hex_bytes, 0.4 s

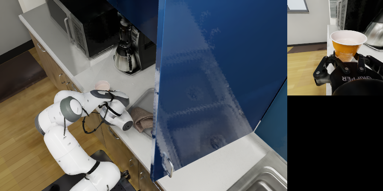R -242 1595 1090, -47 31 83, 86 -3 50, 70. Camera 1658, 0 83 56, 100 0 0

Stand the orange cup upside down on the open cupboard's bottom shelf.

9F9A0155368C671497AA2
